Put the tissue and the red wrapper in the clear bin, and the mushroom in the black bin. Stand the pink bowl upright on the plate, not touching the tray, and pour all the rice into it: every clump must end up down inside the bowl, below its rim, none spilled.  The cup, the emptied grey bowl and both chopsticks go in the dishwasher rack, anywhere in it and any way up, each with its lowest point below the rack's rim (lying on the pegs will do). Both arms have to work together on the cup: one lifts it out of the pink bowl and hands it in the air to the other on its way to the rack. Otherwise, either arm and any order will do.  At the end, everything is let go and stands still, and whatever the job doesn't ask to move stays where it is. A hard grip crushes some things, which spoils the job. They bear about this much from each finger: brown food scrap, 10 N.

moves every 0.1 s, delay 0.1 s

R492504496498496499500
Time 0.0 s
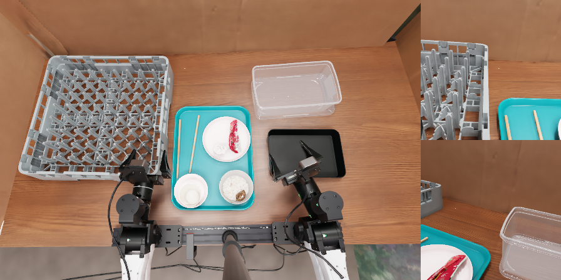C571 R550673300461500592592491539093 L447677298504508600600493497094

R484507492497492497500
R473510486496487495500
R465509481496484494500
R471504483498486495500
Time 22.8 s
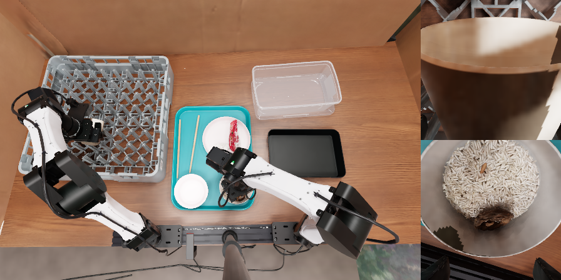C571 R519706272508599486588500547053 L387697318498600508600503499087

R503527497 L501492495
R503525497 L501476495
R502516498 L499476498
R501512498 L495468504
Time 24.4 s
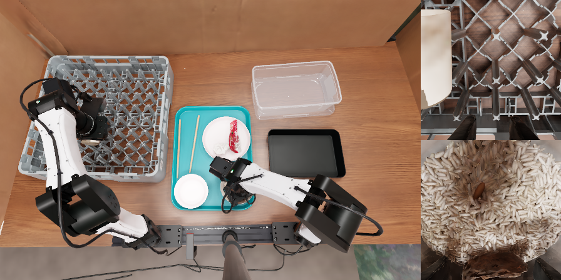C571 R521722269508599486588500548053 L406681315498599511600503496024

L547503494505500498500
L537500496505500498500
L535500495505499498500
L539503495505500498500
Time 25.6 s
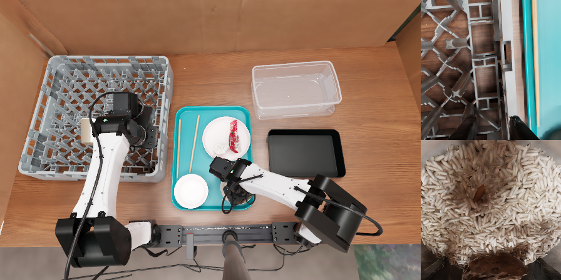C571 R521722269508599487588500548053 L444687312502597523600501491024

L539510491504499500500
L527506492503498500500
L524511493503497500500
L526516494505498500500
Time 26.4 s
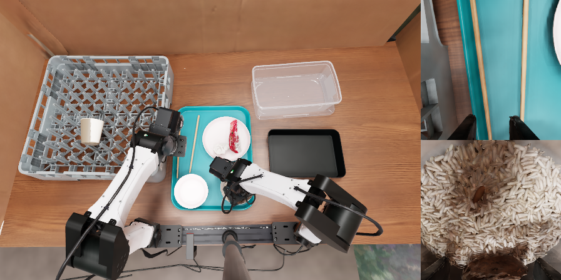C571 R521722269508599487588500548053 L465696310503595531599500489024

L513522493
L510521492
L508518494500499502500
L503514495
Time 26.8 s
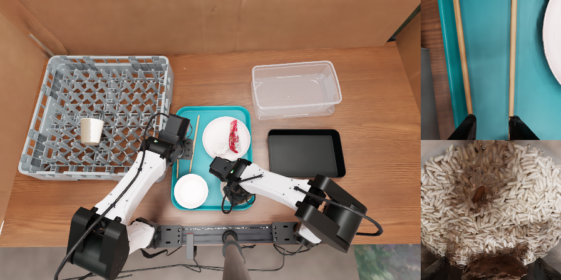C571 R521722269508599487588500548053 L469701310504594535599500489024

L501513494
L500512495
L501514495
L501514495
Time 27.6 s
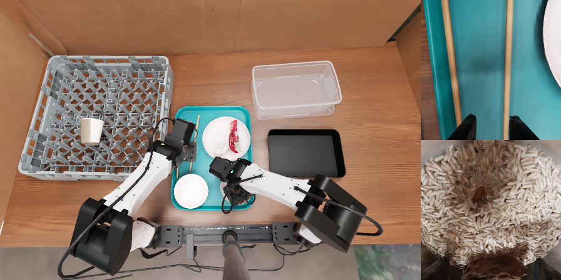C571 R521722269508599487588500548053 L471707310503593535600501490024

L499506495
L499505495
L499505496
L499505496
L499505496
L499505496
L499505496
L499504496
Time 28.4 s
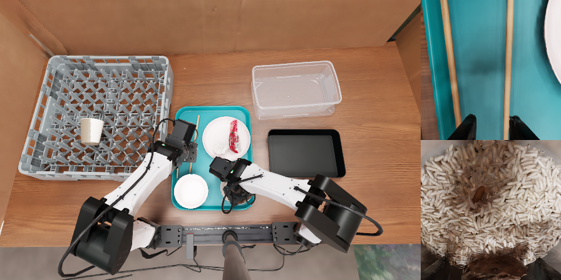C571 R521722269508599487588500548053 L471708309502594535600501490024

L499502497
L500501499
hold
hold
R500500500500500500487 L505510507501501499500
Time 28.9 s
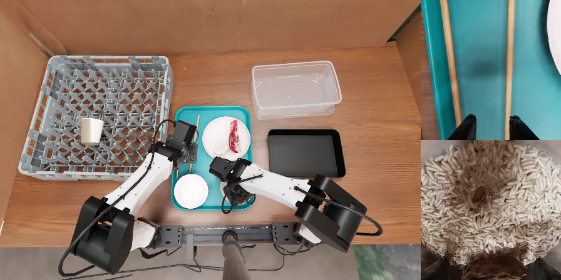C571 R521722269508599487588500548053 L471709309502594534599502490024

R500500500500500500487 L510519514500501498500
R500500500500500500494 L512530516498501498500
L514534517497502497500
L514525515499502496500
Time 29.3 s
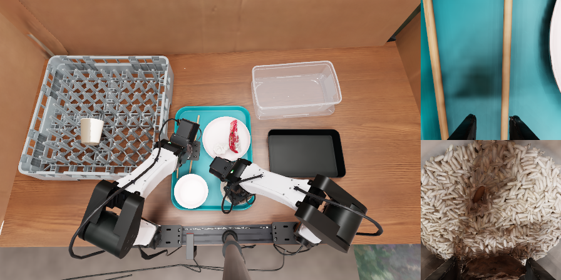C571 R521722269508599487588500548042 L474716314502594535599501490024

L509520507499502497500
L506515502500502497500
L502516494
L498519486
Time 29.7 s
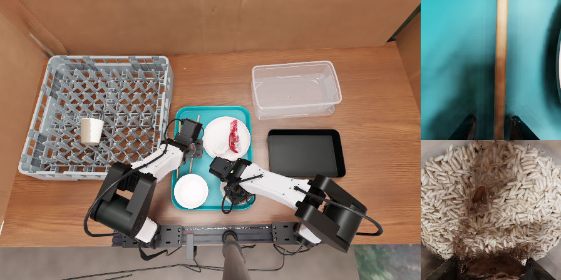C571 R521722269508599487588500548042 L476723317504593536599500490024

L497520483497501499500
L494525478495501500500
R500497502 L493530475493502501500
R499494503 L491535471492502502500
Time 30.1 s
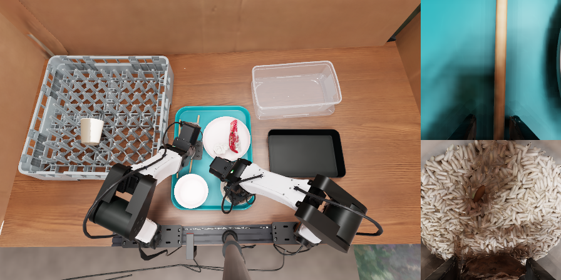C571 R521722269508599487588500548042 L476724317507590543599497490024

R497490505 L491534471490502502500
R495486507 L491532471488502503500
R492482510 L491531471487502503488
R491481511502499503500 L492531471487502503488
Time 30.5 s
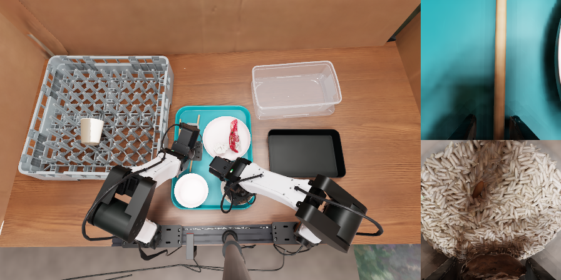C571 R521720269509599486588499548042 L476724318508588547599496490021

R491480511502500503500 L491531471486502504487
R492479511502500503500 L489531471487501505493
R491477512502500503500 L490519478487501505500
R491475512503500504500 L491507485487501505500
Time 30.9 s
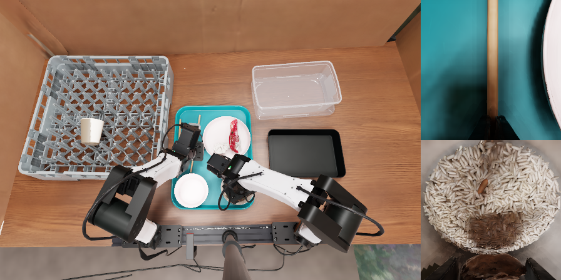C571 R520717270510598485588498548042 L478724318511588546599494488006

R492476512503500504500 L493497492487501505500
R493477510503500504500 L497485501490501504500
R493477510503500504500 L501474513495500501500
R493477510503500505500 L504462520
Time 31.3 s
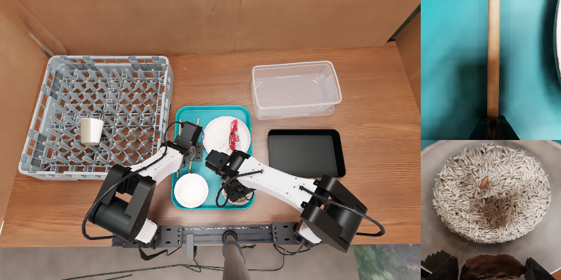C571 R519713271511598484587497548042 L476722314505594533599499488006

R493478510503500505500 L505453520503500498500
R494478509503500505500 L505450516504501497500
R494480508503500505500 L505448515506501496500
R494481508504500505500 L504451513507500496500
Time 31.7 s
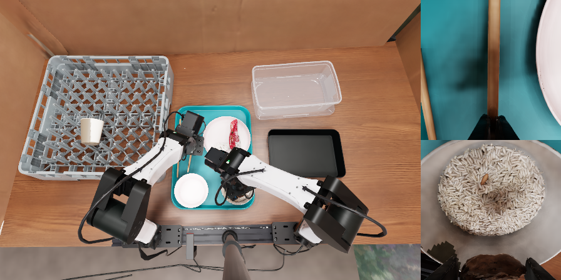C571 R519710272511598484587498549042 L477713316503596529599500488006

R494482508503501505500 L503458509505500497500
R494483507503501504500 L502464507505500497500
R494483507503501504500 L503467508505500497500
R495485507503501505500 L502472508505500497500
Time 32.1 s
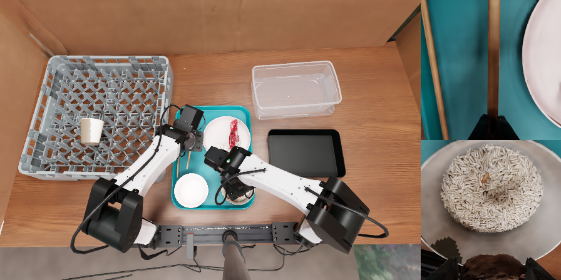C571 R519708272511598485587498549042 L477705317503595530599500488006

R495485507503500505500 L503474508505500497500
R495485507503500504500 L502475506504500497500
R495485507503501504500 L502473506504500497500
R495485507503501504500 L503472507505500497500
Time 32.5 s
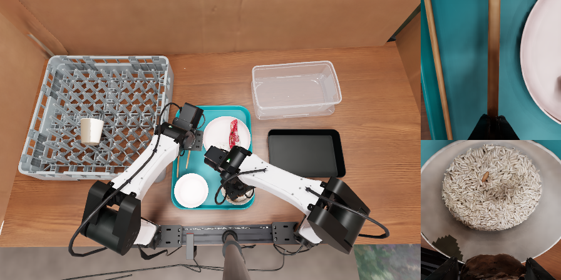C571 R519707272511598485587498549042 L477702317503595530599500488006

R495485507503501504500 L503472507505500496500
R495485507503500504500 L503474506505500497500
R495486507503500505500 L503477506505500497500
R495487506503500504500 L503480507505500497500
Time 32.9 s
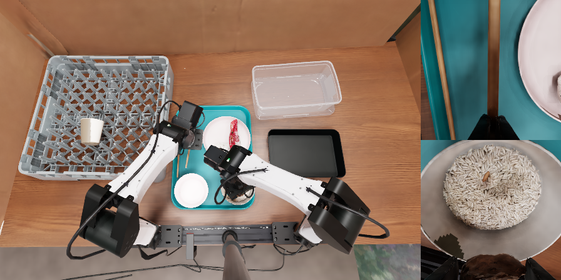C571 R519707273511598485587498549042 L477699317503595530599500488006

R496487506503501504500 L502481506504500497500
R496487506503501504500 L502482506504500497500
R496487506503500504500 L503481506504500497500
R496487506503500504500 L503482506504500497500
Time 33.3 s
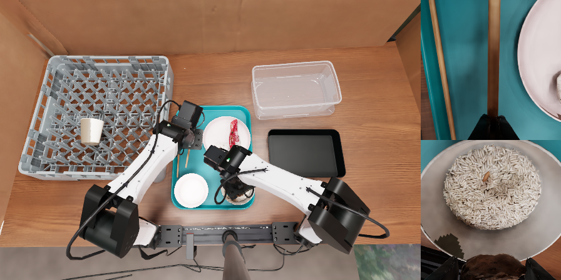C571 R519707273511598485587498549042 L477699317503595530599500488006

R496487506503500504500 L503482507505500497500
R496487506503501504500 L503482506504500497500
R496487506503501504500 L503482506504500497500
R496487506503501504500 L503482506505500497500
R496487506503500504500 L503482506504500497500
R496487506503500504500 L502483506504500497500
R496489506503500504500 L502483506504500497500
R497492505502501503500 L503483506504500497500
R497492505502501503500 L503483506504500497500
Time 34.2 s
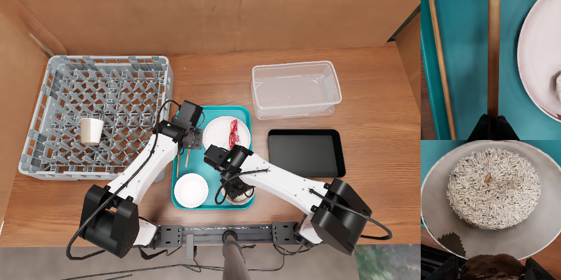C571 R518705273510598486587498549042 L477699317503595531599500488006

R497492505502500503500 L502483506504500497500
R497492504502500503500 L503483506504500497500
R497492504502500503500 L503483506504500497500
R497492504502500503500 L503482506504500497500
R497492504502500503500 L503483506504500497500
R497492504502500503500 L503483506504500497500
R497493504 L502483506504500497500
R498496503 L503483506504500497500
L503483506504500497500
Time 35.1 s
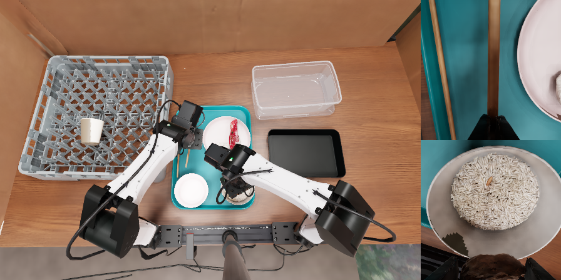C571 R517704274507599487587500548042 L477699317503595531599500488006

L503482506504500497500
L503483506504500497500
R511500507501501500500 L490477512504500497500
R522501515503502501500 L477471517504499497500
R521501512 L479472517504499497500
R528506511502500500500 L477472519504501497500
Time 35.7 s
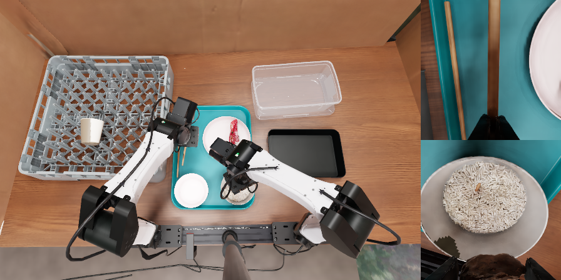C571 R520702278505599489589500546042 L472697319502595530600501491006

R532509513502500500500 L474473519504502498500
R540510518503501499500 L466472523504501498500
R529508511 L477478517503502498500
R529508511502498499500 L477484517502503498500
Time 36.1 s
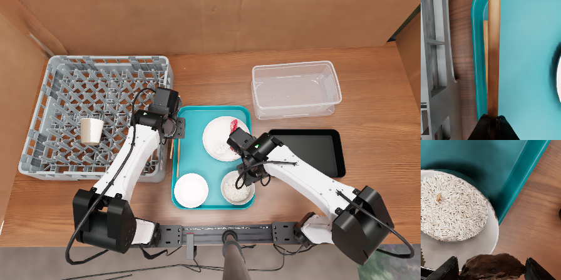C571 R530702284502600494591500542042 L461691324501595532600501495006

R532510513502499500500 L473489517500503499500
R539510517502500500500 L464490521
R528509509 L475490516501502499500
R527509508501497500500 L476491517502503498500
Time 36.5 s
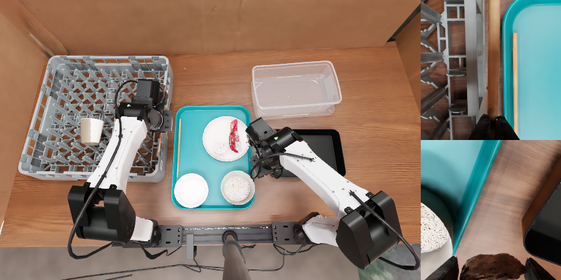C571 R540703291501600498592500539042 L451690329500595531600501497006

R530510511502498501500 L472492518501503498500
R537510515502500501500 L463492521501502499500
R526509508 L474493516
R525510507500497500500 L475492516502503499500
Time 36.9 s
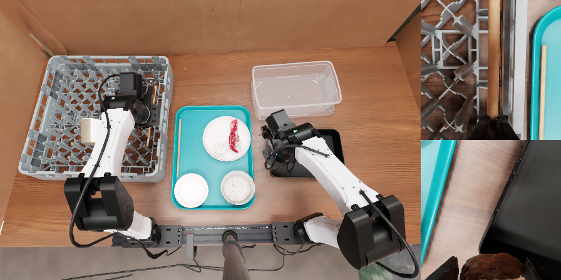C571 R548703297499600503593500536042 L442690333499595530600501498006

R528511510501498501500 L472492518502502498500
R534511514501500502500 L462492522501501499500
R523512506 L473493516
R517519504498497502500 L473493516502502499500
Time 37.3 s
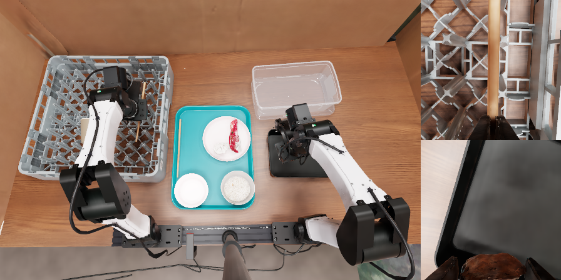C571 R560703304499600509594498534042 L430691338498596529600502500006

R516527507498497502500 L471493518502502499500
R519533506497499502500 L463493521
R511544497495498503500 L466503518498501499500
R502551491494497503500 L473511514494502499500
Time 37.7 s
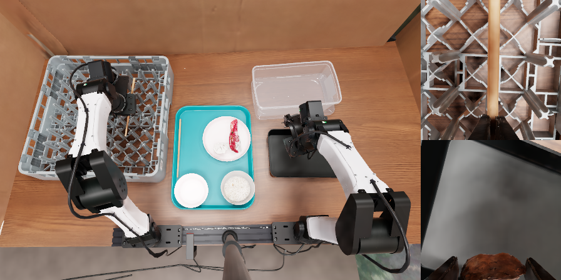C571 R568707310499599515594496533042 L420691343497596528600503502006

R496551486492497503500 L485520510491503499500
R495547484492498503500 L491526507489503499500
R495536485493499503500 L494527504489502500500
R495530485494500503500 L495527504489501500500
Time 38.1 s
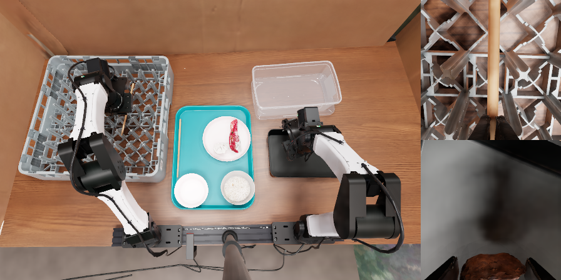C571 R569719311499599514594496535042 L416701345499599515600501501006

R495523486494500503521 L496523503490501501500
R495518486494500503521 L496520504492501501500
R495515486494500503511 L497512504494501501500
R495515487494500503500 L499507505496501501500
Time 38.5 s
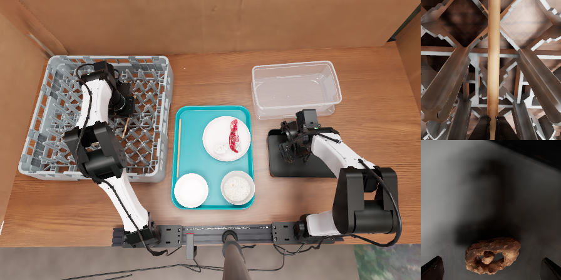C571 R569722311499599514594496535062 L415710344499600502600501501006

R495508487494500503500 L499503504498501501508
R495501487494500503500 L499502503499501500508
R495489489495500503500 L499499502500501500505
R495477496498500503500 L499498503
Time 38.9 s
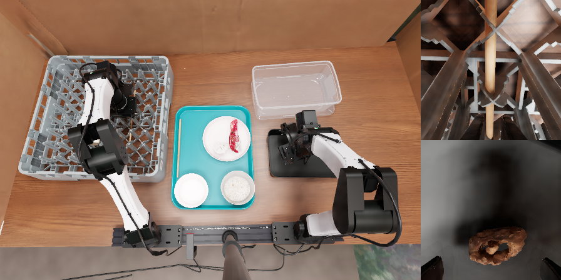C571 R569722308499600510594497535062 L415712345498600499600502500013

R494466504502500503500 L498482503
R493462506504500503500 L498466502
R487472507504501503506 L498454505
R480482508505502503506 L498451508504500500500
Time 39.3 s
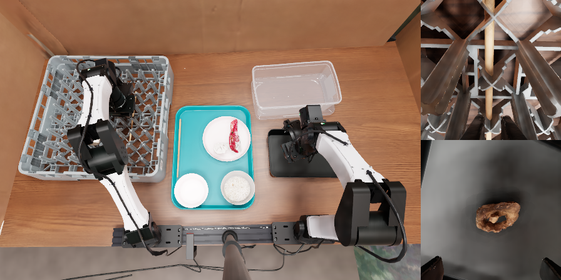C571 R569711307499600508594498535063 L415707344499600497600501500013

R475490507505503503500 L499451506505500500500
R479494503503503502500 L499466506504500500500
R479496505504505502500 L510477495505500500505
R475497507506506501500 L520481485507500500505
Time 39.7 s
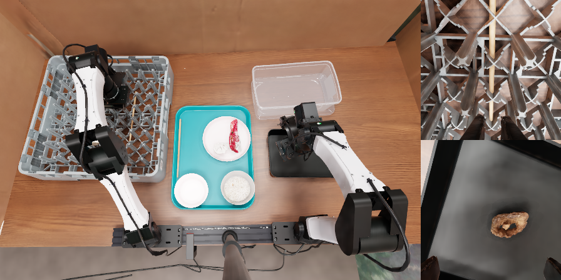C571 R563707309498599513594497534067 L414694345497600500600503500014

R473498508507506501500 L527477476507500500500
R474499507507507500500 L531469474511500501500
R476501505506508500500 L531472474512499501500
R476502504505508499500 L532481469510499501500
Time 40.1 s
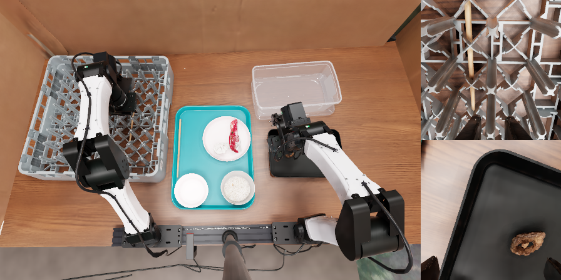C571 R555706312498598521595495532067 L423692338497600505600503499018

R484504501503507500500 L522487478507498500500
R484504502504507500500 L522489478507498500500
R482504503505507499500 L524490477508498501500
R477505503505507499500 L529489470509498501500
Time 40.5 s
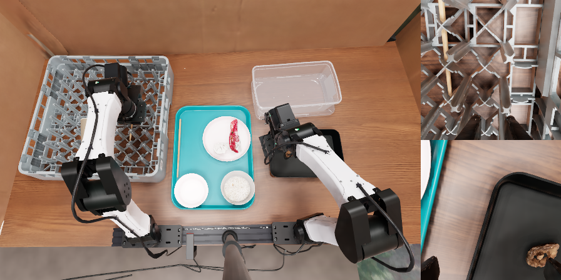C571 R549705314500596528596493527067 L432691330496599512600505499018

R484506501502506499500 L522487479508498501500
R485507502502507499500 L520487479508498500500
R482507505503507498500 L523491477508498501500
R476506507505507498500 L529493470508498501500
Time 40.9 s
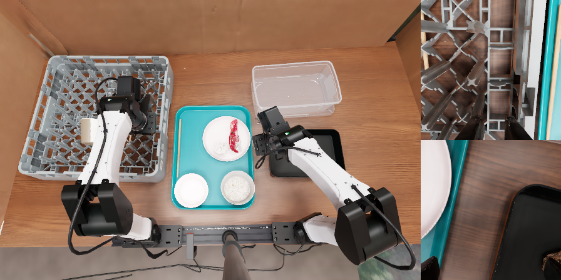C571 R543704315501595533597491523067 L440689322494598519600506499018

R482506506504506499500 L521490480508498500500
R483505506504507499500 L518490480508497500500
R482505507505507499500 L521493478508497501500
R476506509506506499500 L527494471508497501500
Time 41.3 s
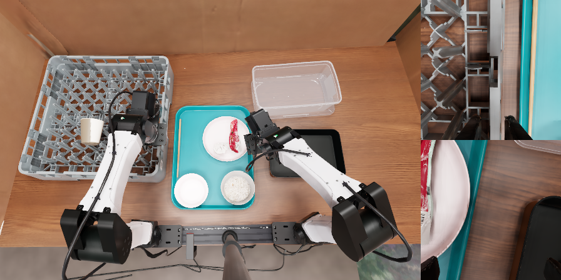C571 R538704316503593537597489520067 L448689315494597525600507499018

R483506506504506498500 L519492481508496500500
R484506506504506498500 L513505485507495500500
R482505507504506498500 L511519487506496500500
R480506507505506499500 L511527483504497501500
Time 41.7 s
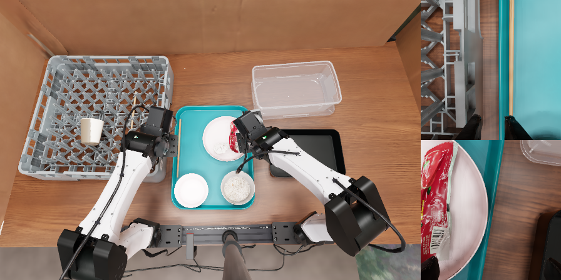C571 R531703319506590543598487515067 L457690307493594532600508499018

R482506506504506499500 L506526488503497501500
R486506504504505499500 L501523495503497500500
R488506504503505498500 L497520498502497500500
R490507503502504498500 L497517498
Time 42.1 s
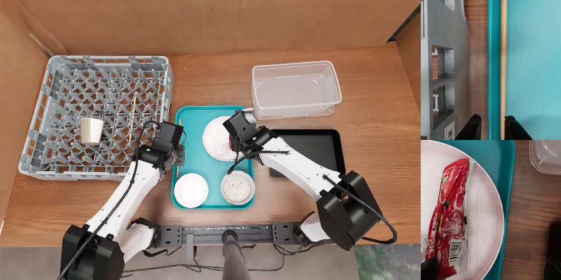C571 R527703320507588546598486512067 L460700304492594534600509500018

R491507503502503499500 L498515498
R495508501501503499500 L498510498
R494508501 L498509498
R493508501 L499507500
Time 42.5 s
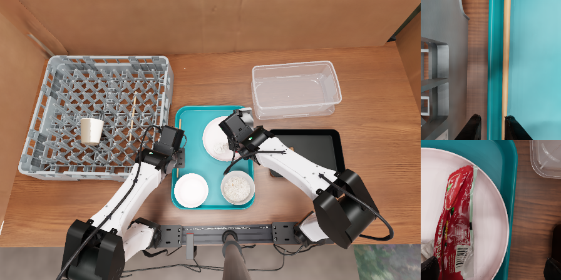C571 R525702321509587549599485509067 L459705303491593535600509502018

R492508501501502498500 L499509500
R492508501 L499509499
R493509501 L499509499
R493509501 L498508499
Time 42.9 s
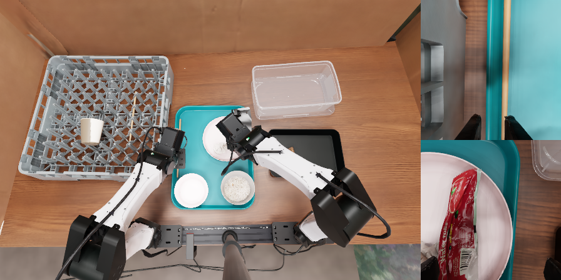C571 R523702322509586550599485508067 L460708304491593535600509502018

R495509500 L499505499
R495508500 L499503499
R496509499 L499501499
R496509499
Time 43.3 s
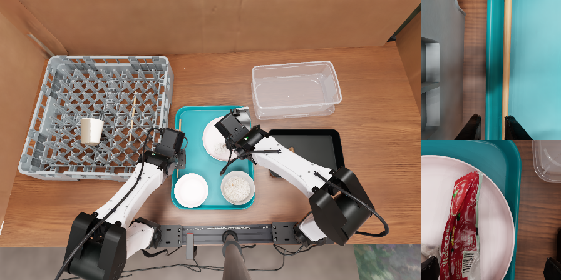C571 R523702322509586550599485507067 L459710303491593535600509502018

R497509498
R497509498
R497509498
R497509499
R497509498
R497508499
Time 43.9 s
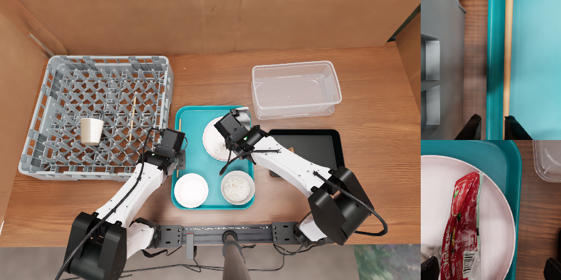C571 R522702322510586550599485507067 L459710303491593534600509502018

R498506499
R498506499
R498506499
R498506499
R498506499
R498505500
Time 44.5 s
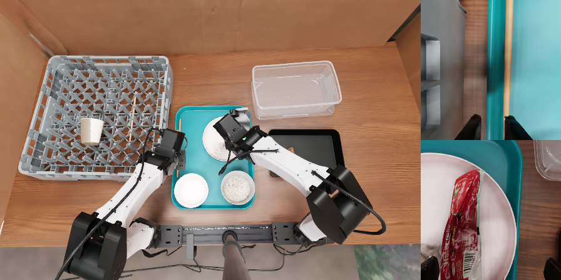C571 R522703322511586549598484507067 L459710303491593534600509502018

R499502500
hold
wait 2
R494507509501502500500 L504510510
R490514517501504499500 L507521520
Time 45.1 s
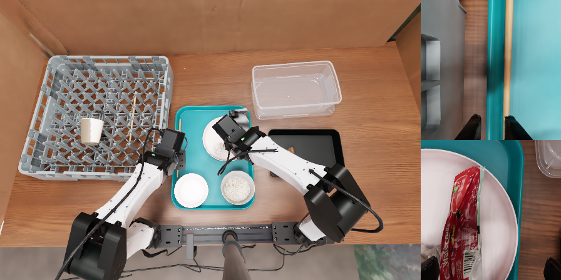C571 R522704322511586549598483507067 L459710303491593534600509502018

R491514515501504498500 L505523516
R493522513500504498500 L504528512497501502500
R492527516501504499500 L506528515
R494526514501504499500 L504527510
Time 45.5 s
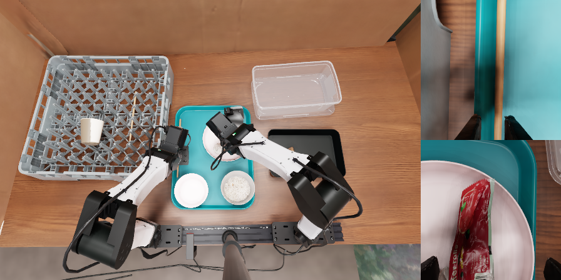C571 R518710327514586549598482503067 L461717310492592537600508503018

R499529506500503498500 L499526497496502502500
R501528503 L497524490497502501500
R503528499 L495526484496502501500
R508530493498500498500 L493530478494502503500
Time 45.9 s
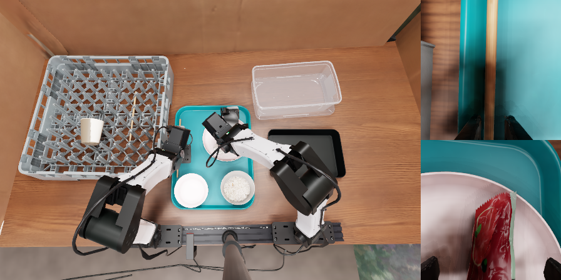C571 R516719331515585551599483500067 L463722312493591540600506502018

R512529488496500497500 L490532474493501503500
R513528487496500497500 L488535470492501504500
R511521489497500497500 L488535470489501505500
R512521487495500496500 L488533470487501505500
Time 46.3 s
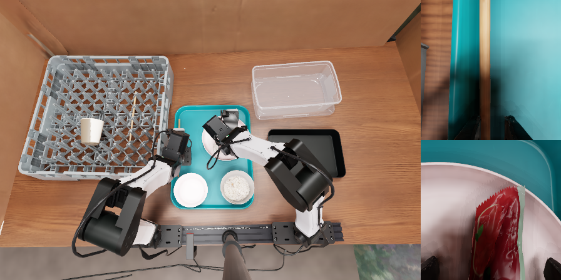C571 R516723332514584553599484499067 L463723313495588546600504502018

R513521486494500496460 L489532470486501506494
R513521486494500496460 L489532470486501506494
R513519486494500496463 L488532471486501506500
R512518487494500496479 L486532471486501506500
